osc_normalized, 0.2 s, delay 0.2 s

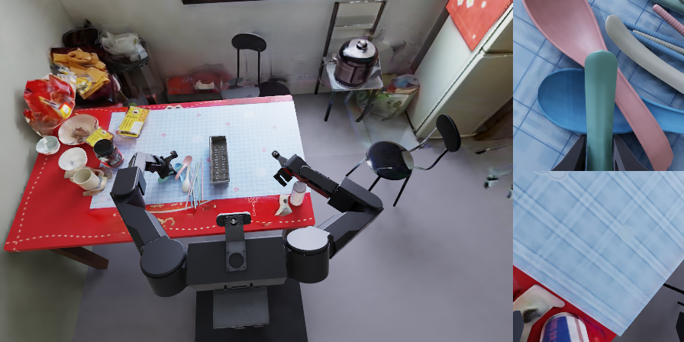R 446 -233 138, 33 1 -95, 62 -75 21, 99. L 570 330 22, 20 -40 -89, -87 -49 2, 18. Camera -181 -47 1259, 50 -3 -87, -8 -100 -1

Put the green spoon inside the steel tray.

[0.000, 0.000, 0.000, 0.000, 0.000, 0.000, -0.98, -0.002, -0.006, 0.115, 0.001, 0.001, -0.005, 0.74]
